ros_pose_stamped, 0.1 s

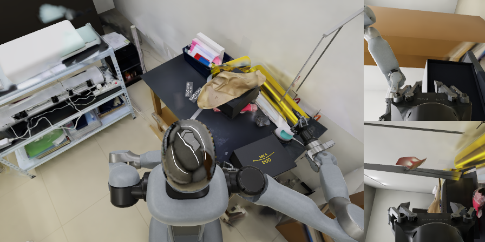R 403 -581 277, 96 28 0, 2 -10 -100, 90. L 130 -300 136, -32 -95 -8, -3 10 -99, 27. Camera -198 20 1214, 53 -2 -85, -4 -100 -1
right_pose: {position: {x: 0.4031, y: -0.5810, z: 0.2768}, orientation: {x: -0.586, y: 0.397, z: -0.452, w: 0.542}}
right_gripper: {position: 0.0895}
left_pose: {position: {x: 0.1304, y: -0.3001, z: 0.1362}, orientation: {x: -0.095, y: -0.729, z: 0.666, w: 0.130}}
left_gripper: {position: 0.0272}

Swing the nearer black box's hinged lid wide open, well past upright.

right_pose: {position: {x: 0.4029, y: -0.5810, z: 0.2765}, orientation: {x: -0.586, y: 0.397, z: -0.452, w: 0.542}}
right_gripper: {position: 0.0903}
left_pose: {position: {x: 0.1271, y: -0.3039, z: 0.1352}, orientation: {x: -0.097, y: -0.727, z: 0.668, w: 0.127}}
left_gripper: {position: 0.0258}
